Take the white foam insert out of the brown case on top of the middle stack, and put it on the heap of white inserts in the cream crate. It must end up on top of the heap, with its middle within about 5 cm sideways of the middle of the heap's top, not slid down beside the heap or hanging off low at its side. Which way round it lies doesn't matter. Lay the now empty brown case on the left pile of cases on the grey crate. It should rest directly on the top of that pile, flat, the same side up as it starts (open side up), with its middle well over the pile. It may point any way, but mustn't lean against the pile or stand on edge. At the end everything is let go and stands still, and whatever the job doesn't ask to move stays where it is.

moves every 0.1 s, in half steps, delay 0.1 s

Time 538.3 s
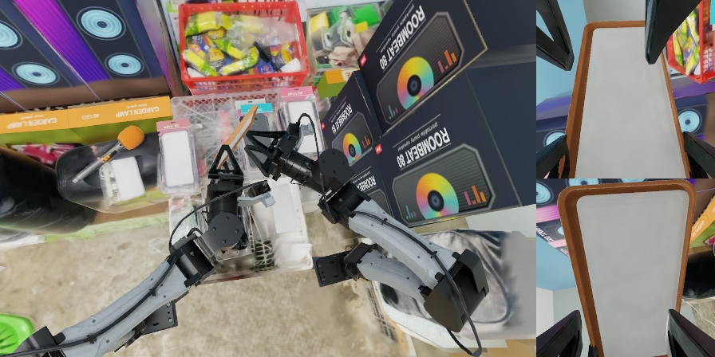C573 R507645313413505549496599483055 L494645304500506600487599494076

L506524500502498533490
L503524503499498523490
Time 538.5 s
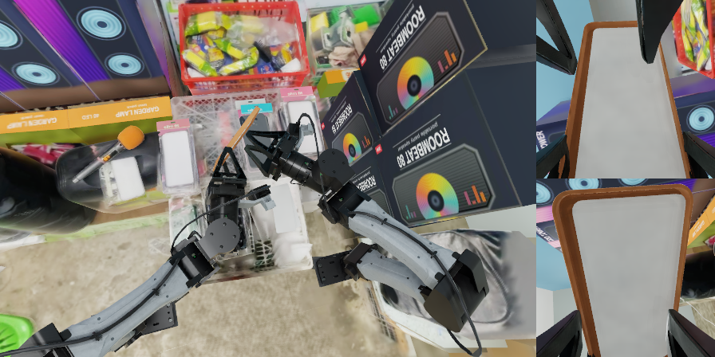C573 R507645313413505549496599483055 L494645303500503600479598497076

L502518506498498513490
L502518506499498508490
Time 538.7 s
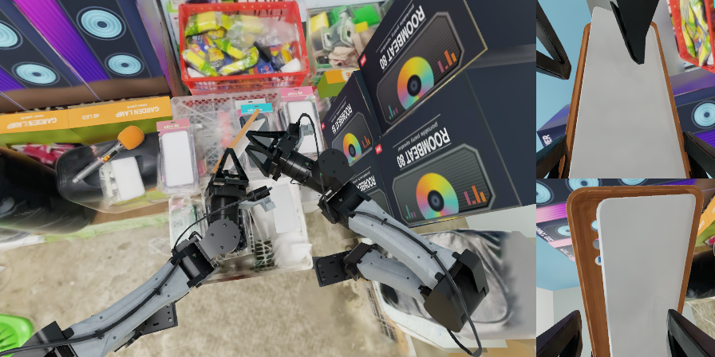C573 R507645313413505549496599483055 L494646303500503600474597497076

L502516506500498506490
L502518506497498505490
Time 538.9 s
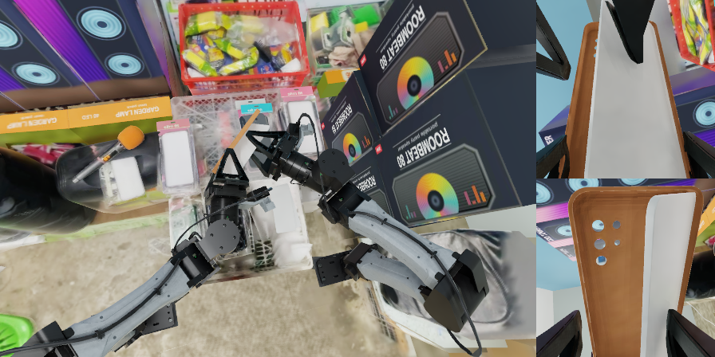C573 R507645313413505549496599483055 L494646303500502600473596498076

L502518506497498505490
L502518506
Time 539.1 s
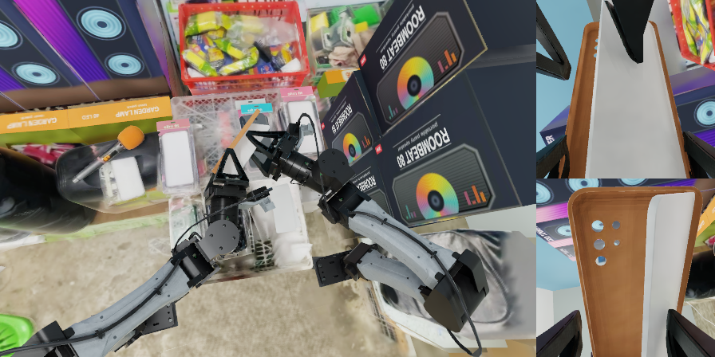C573 R507645313413505549496599483055 L494646303500502600472596498076

L502518506
L502518506
L502518506
L502518506
L501514504
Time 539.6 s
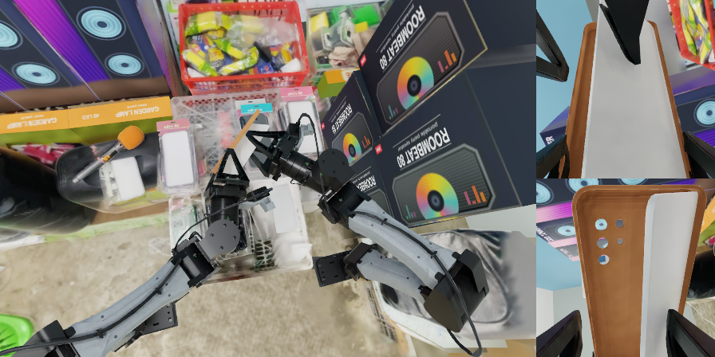C573 R507645313413505549496599483055 L495647303500503600472596498076

L498508504
L497502503
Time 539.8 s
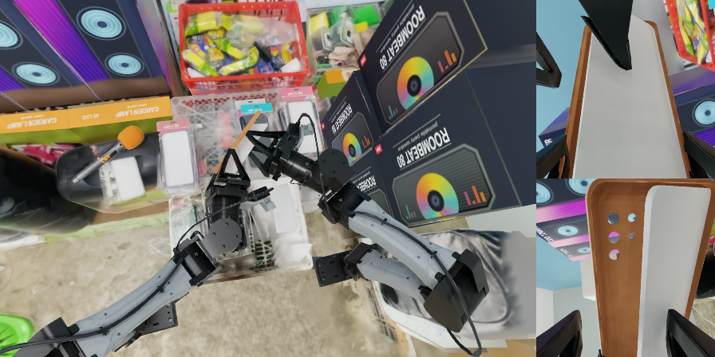C573 R507645313413505549496599483055 L495648303500503600471596497076

hold
hold
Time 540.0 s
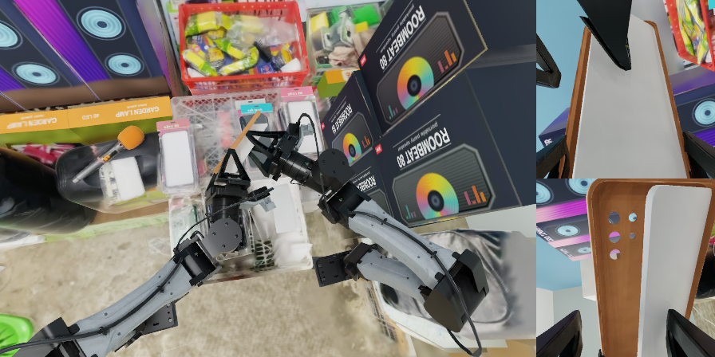C573 R507645313413505549496599483055 L495648303500503600471596497076

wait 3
R503510497500500500492
R503520495500500500492
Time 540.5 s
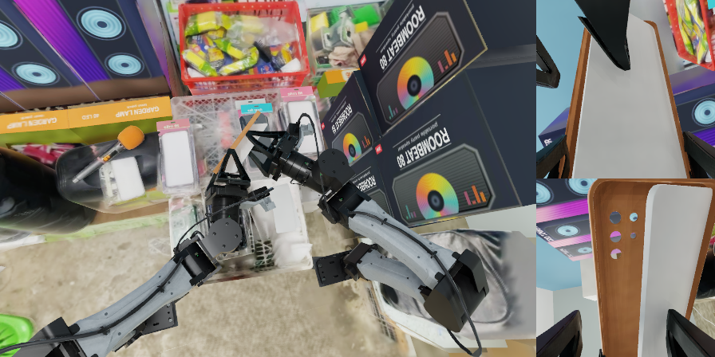C573 R507645313413504549496599484053 L495648303500503600471596497076

R503530492499500498484
R503530492499500498484
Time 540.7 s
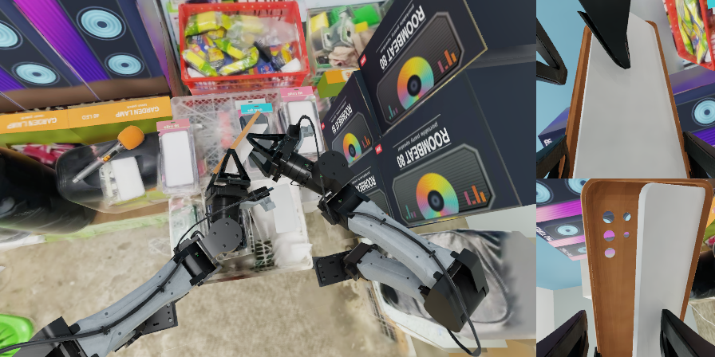C573 R507647312413504549496599484044 L495648303500503600471595497076

R505532493499500498484
R505534493499502498485
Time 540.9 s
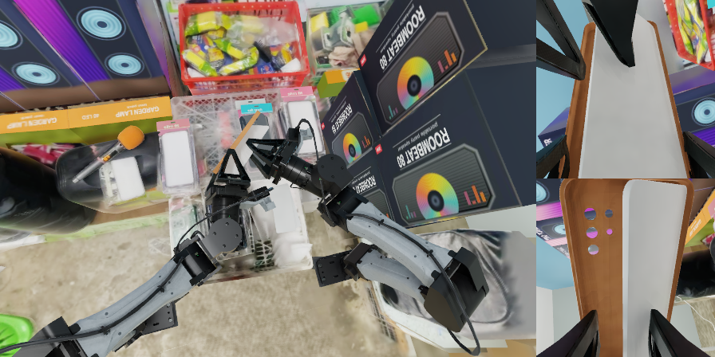C573 R507649311413504549496599484031 L495648303500503600471595497076

R503534495499502498484
R502534496499502498487
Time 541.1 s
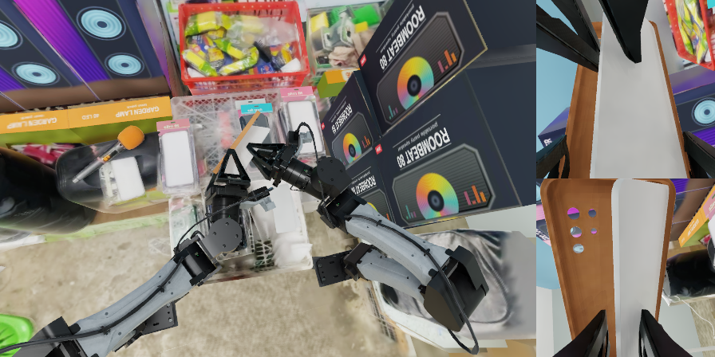C573 R508651311413505549496599484022 L495648303500503600471595497076

R502528499500502500489
R502526499499502498492
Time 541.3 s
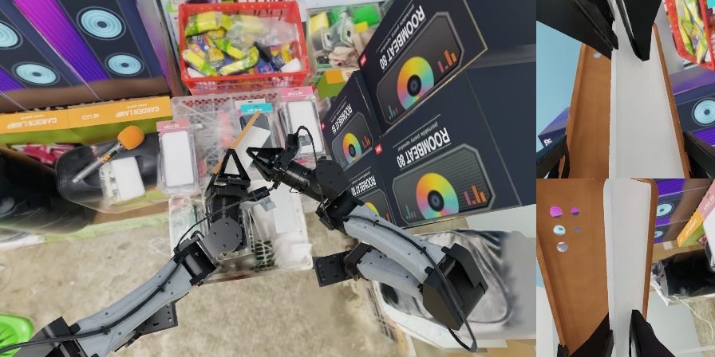C573 R508654310413505548496599483008 L495648303499503600471595496076

R501514502500502500495
R503502503
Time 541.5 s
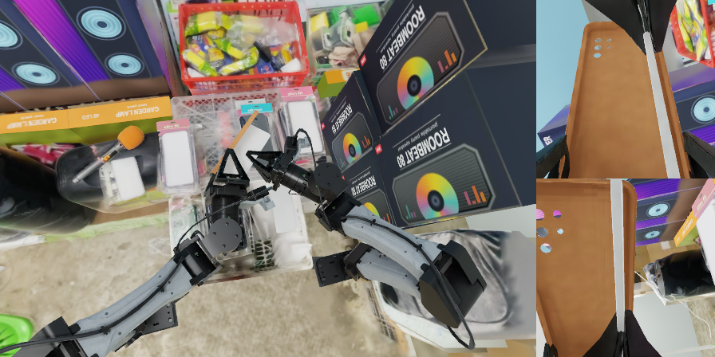C573 R508657310413505548496599483002 L494648303498503600471596496076

hold
L504500499
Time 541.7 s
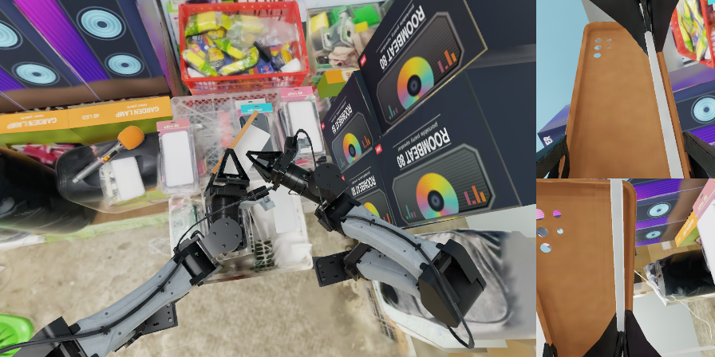C573 R508657310413505549496599484002 L494648303498503600471596496076

R509498498 L492500507496500493490
R519496494 L479498513492498485490
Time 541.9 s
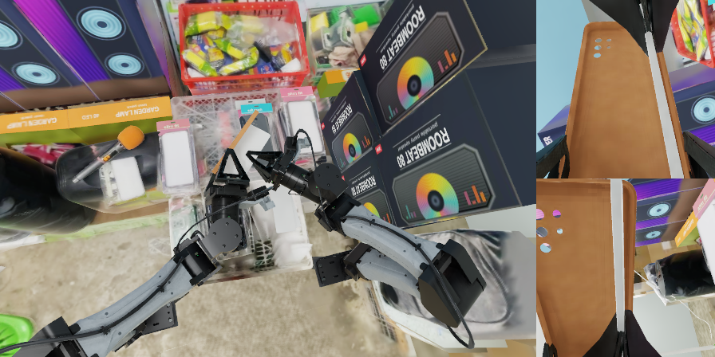C573 R508657310413505549496599483002 L494648303498504600470595496076

R522494492 L461488495488496471490
R522486492 L444462475487494455490
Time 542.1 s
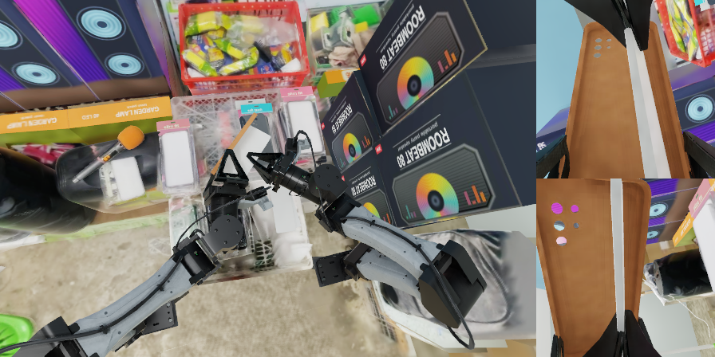C573 R508658309413506549497598483002 L493652304498510600468594490076

R525486492502500499499 L434436455492492443490
R530488492500498494499 L427428447496490437490
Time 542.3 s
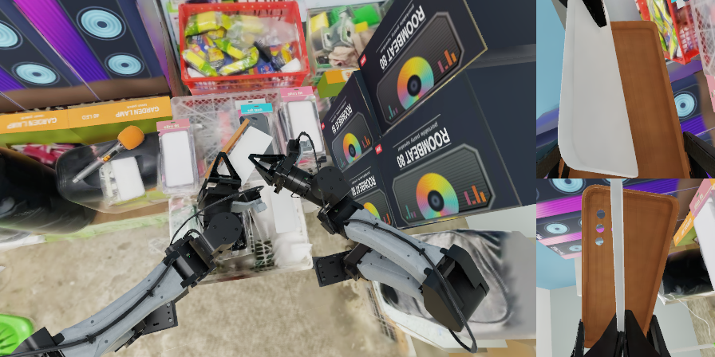C573 R509657308413506549497598483002 L488653301497517598472594483076

R532486494502498493499 L436442455498490443490
R547486478504494483499 L448462474495490446490
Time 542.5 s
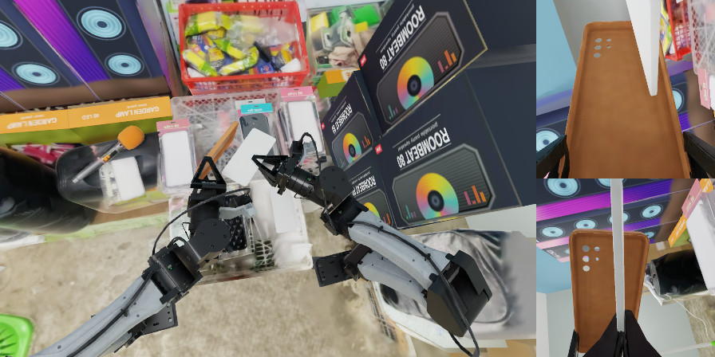C573 R512658308413509549499598480002 L482649297496520598483596479076

R562488464504492475499 L455482489491490447490
R559472464511490479499 L466486498490492453490
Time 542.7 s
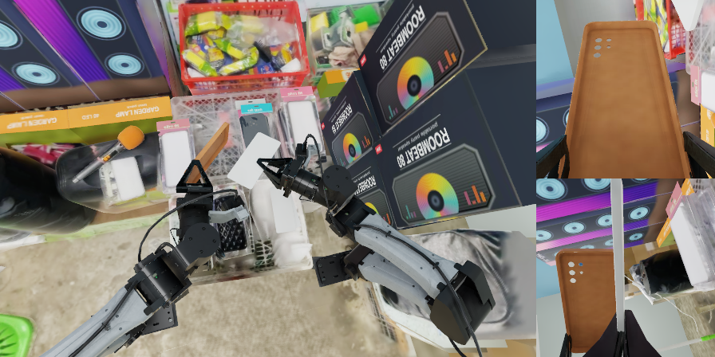C573 R516661305414518548507597475002 L478649295495524597493597475076

R551464455516486478499 L469476498492492448490
R547474448515486471499 L466470498492492446490
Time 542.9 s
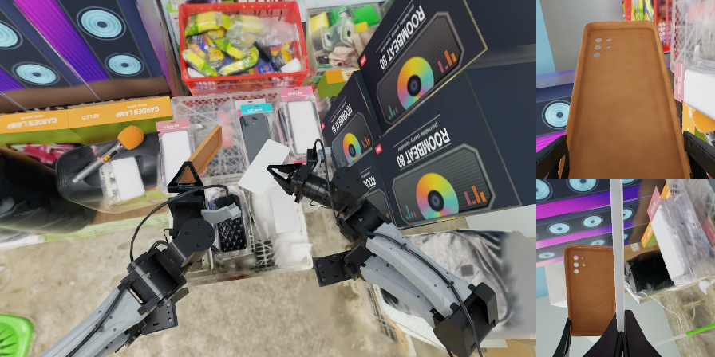C573 R522663302415526546515595473002 L475652295495531595500595469076

R538462456518486479499 L472460498498492449490
R535456458523486480499 L477460501501492449490
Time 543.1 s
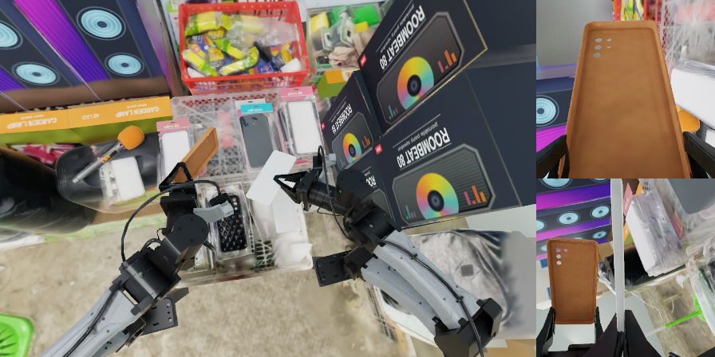C573 R526666296417536542526592471002 L471654294495536593509593465076

R537470451519486476499 L477468501498490449490
R533474455517488480499 L480470502499492456490
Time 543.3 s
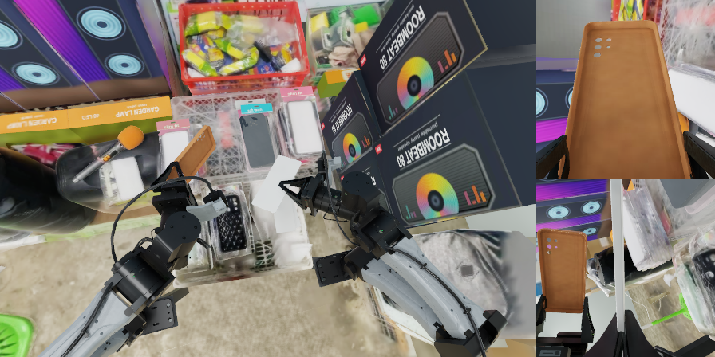C573 R529666292419542540534590472002 L469654295496539592519591463076

R533476458520488477499 L486472505503488452490
R537486454517490471499 L487476506503484449490
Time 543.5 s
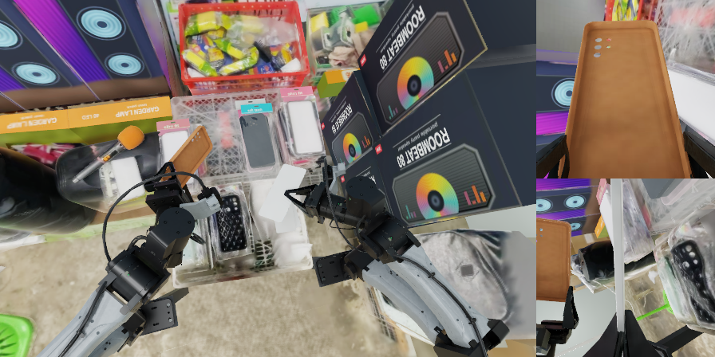C573 R532667287421548537541587474002 L467655295496542591527588461076

R531488465516492476499 L487478506504484456490
R527500479517492477499 L488486508504482456490
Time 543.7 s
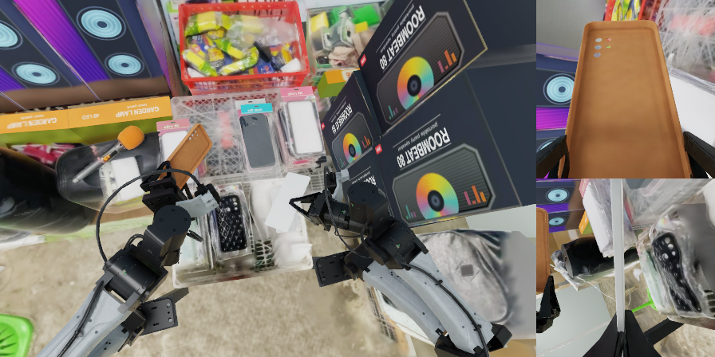C573 R535669283423554535547584474002 L467656295497542591535585461076

R529518485516492473499 L491496511504480456490
R525520486513492475499 L491498511504480462490
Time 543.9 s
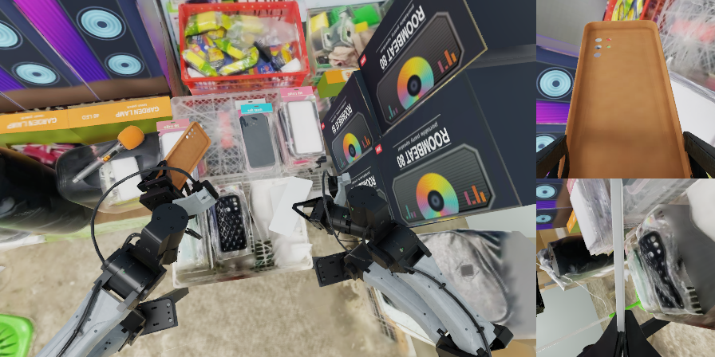C573 R538672280428560533556580477002 L466656296497542591546581464076

R523534496513492475499 L491512511501480465490
R523554501509492474499 L491520511501478465490
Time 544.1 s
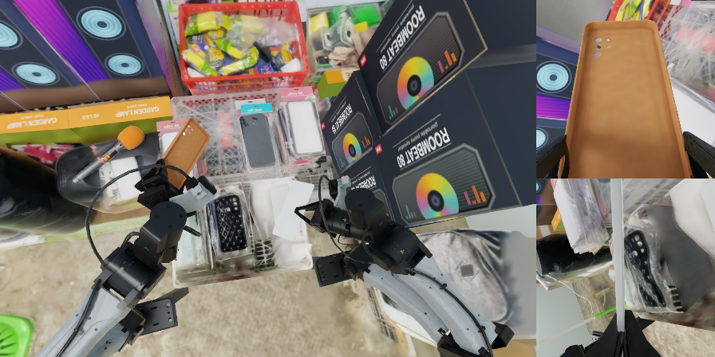C573 R539674279431564533561576479002 L465656297497542591554577467076

R525576502505492469499 L489524512501478465490
R523586501502492469499 L488528511499476466490
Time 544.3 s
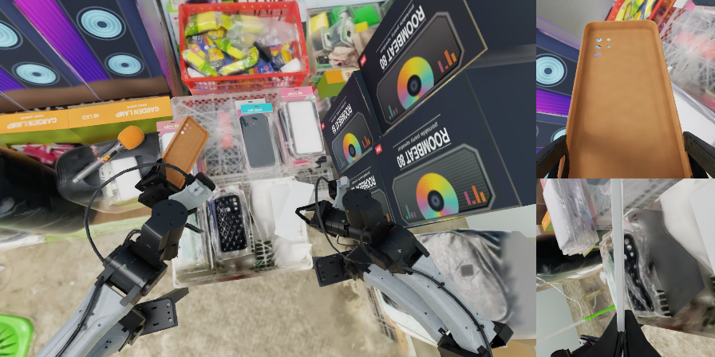C573 R541679279435568533566573481002 L465657298496542591561573469076

R518588505502494472499 L486526512498476464490
R515586508504494475499 L486526512500476463490
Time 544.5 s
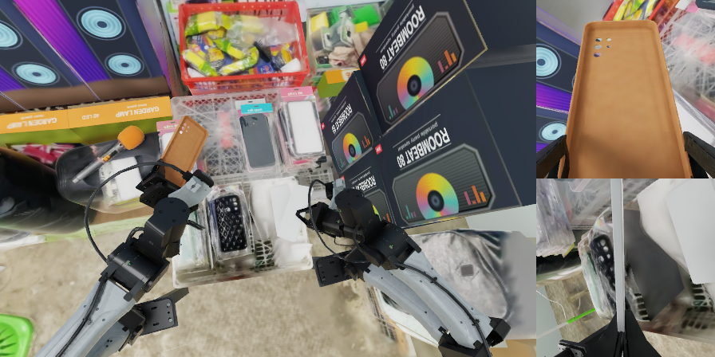C573 R542686279440574531572567481002 L465659299495543590568568472076

R512586508503494479499 L485524513501476462490
R511586509503494482499 L486528512501476462490
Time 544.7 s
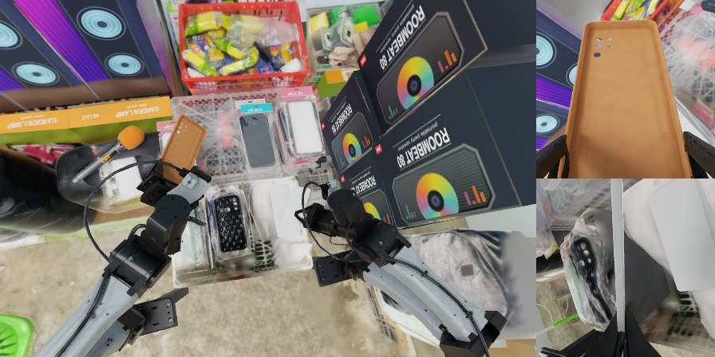C573 R543694280444577530576563482002 L464661300494544590575562475076

R508578506502494485499 L488528511499476466490
R507568505502496487499 L486532512498474462490
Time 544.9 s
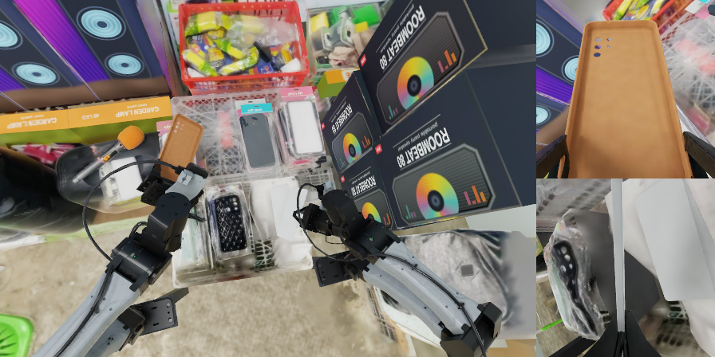C573 R543701281446579530578560483002 L464664301492544589581555480076

R507560505503498492499 L486534515499472456490
R505538503500498494499 L482536516500468452490
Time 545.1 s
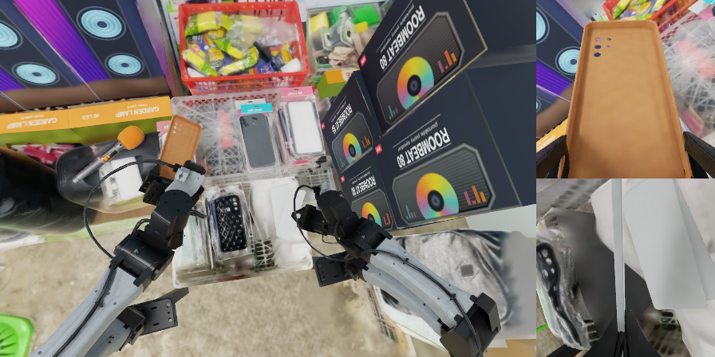C573 R543707281448580530580558484002 L463666303491546588586548484076

R507520499 L485538516499468450490
R503502503 L485540516499466450490
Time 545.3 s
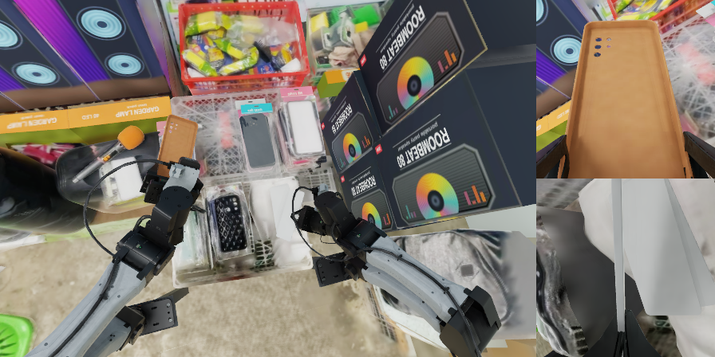C573 R544710281449581529581556484002 L462669304489547588592539490076

R501496504 L486538518501466449490
R501496504 L486542515500468452490
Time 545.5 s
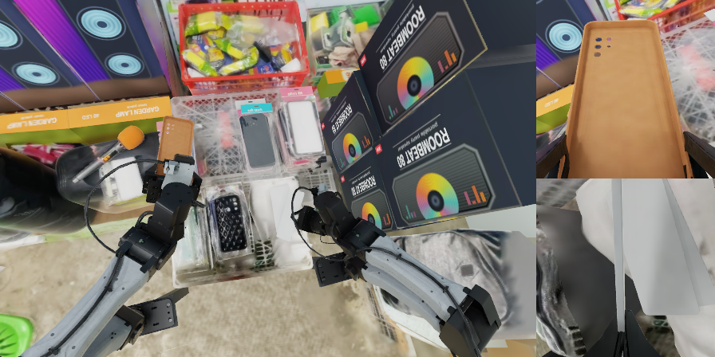C573 R544710281449581529581556484002 L461672306488549586596528497076

R501496504 L485546513502470453490
R501496504 L488552508500476463490
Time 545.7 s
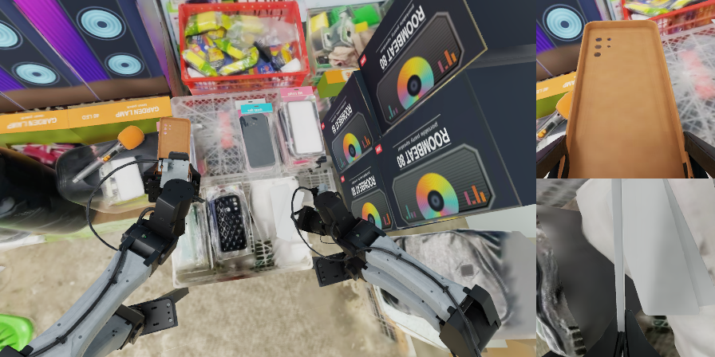C573 R544710281449581529581556484002 L461676307487550586598517504076

R501496504 L490552504499482472490
R501496504 L493546501498486480490
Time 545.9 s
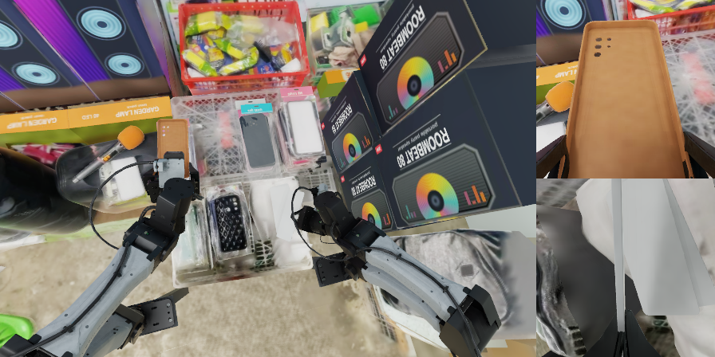C573 R544710281449581529581556484002 L460680308487551585599509510076

R501496504 L493534501499490487490
R500496503 L492526499501492492490
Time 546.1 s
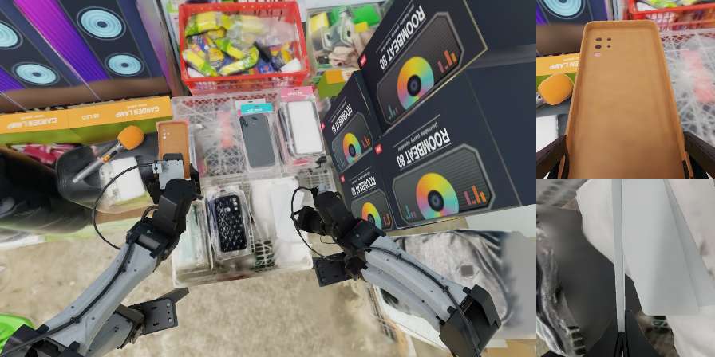C573 R544710281449581529581556485002 L460683308487552584599504512076

L492522499500494494490
L490522498499494496490
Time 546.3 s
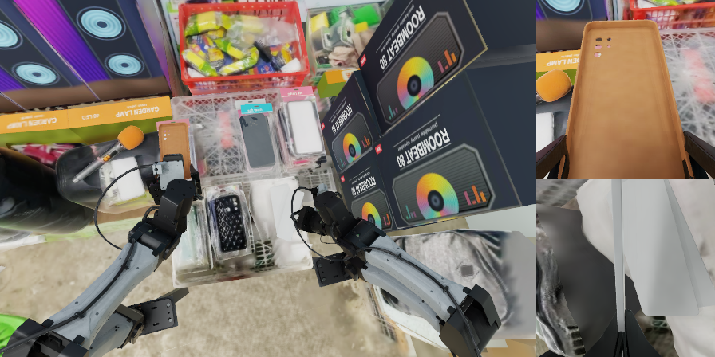C573 R544710281449581529582556485002 L460685308487552584599503513076

L492522499
L492522499
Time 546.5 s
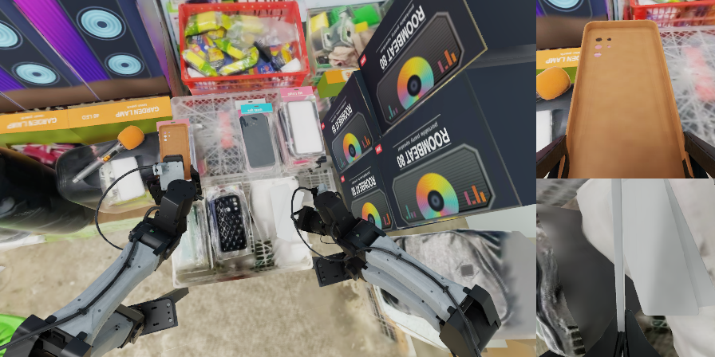C573 R544710281449581529582556485002 L460687308487553584599502514076

L492522499
L492516497
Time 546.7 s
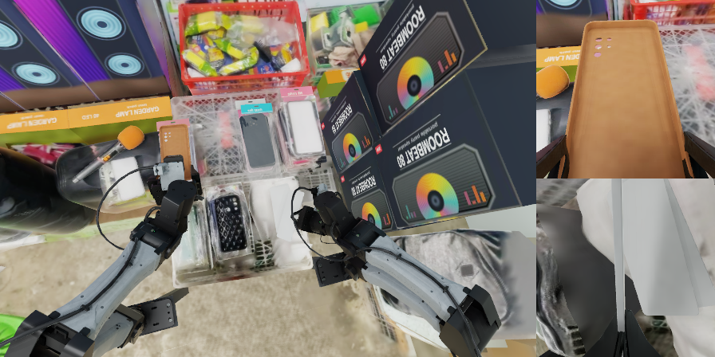C573 R544710281449581529582556485002 L460688309487553584599502514076

L492510497
L492504499
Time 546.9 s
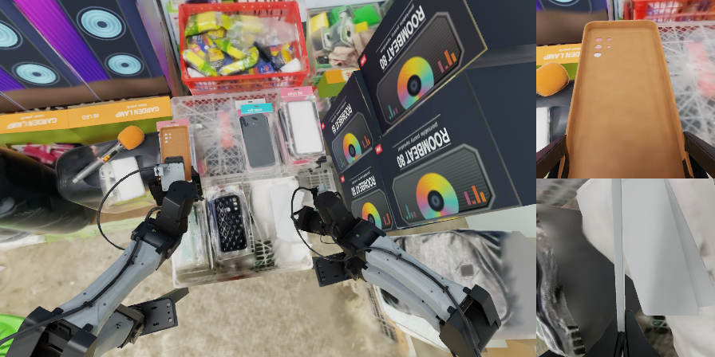C573 R544710281449581529582556485002 L460690308487553584599502514076

L492502499
L492504499
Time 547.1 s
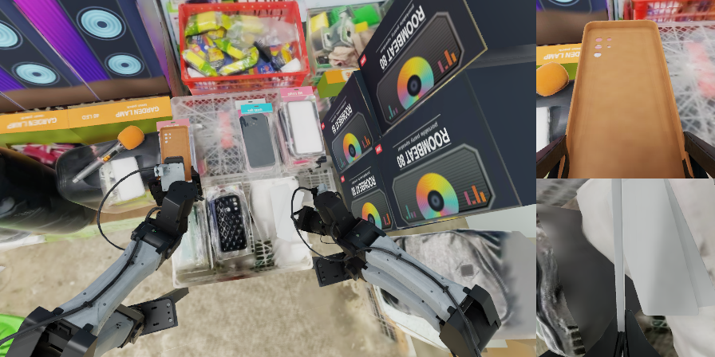C573 R544710281449581529582556485002 L460690308487553584599502514076

L492504499
L492502499
L492502497
L490502498
L493502498
L492502499
L492502499
L493502498
L493502498
R498508507 L490516498
R496518514501502502499 L489530499500500497490
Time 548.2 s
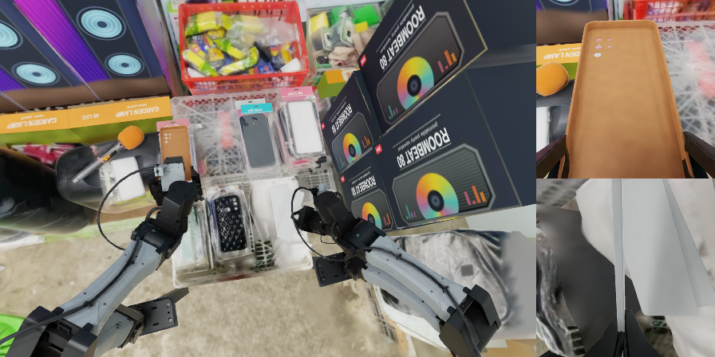C573 R544710281450581529582556485002 L460690308487553584599501514076

R495532512 L489540496
R501550502 L490542495
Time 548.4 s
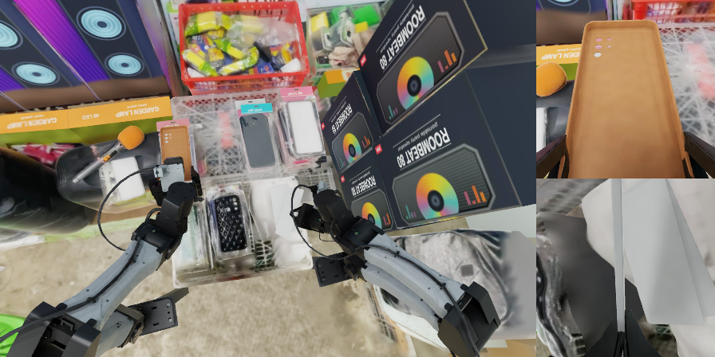C573 R543710283449580531581557485002 L460691309488552585599500514076

R509560489493498495499 L495532497
R512560484492498494499 L493524498
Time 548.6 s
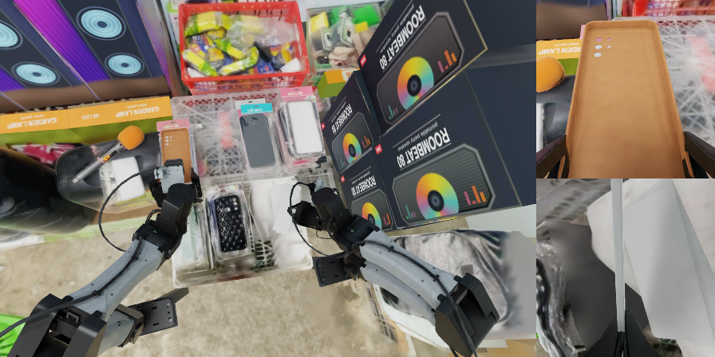C573 R542713286448579532580558486002 L460695308489553584599500513076

R512548484493498495499 L492518497
R511540482495498497499 L492514497
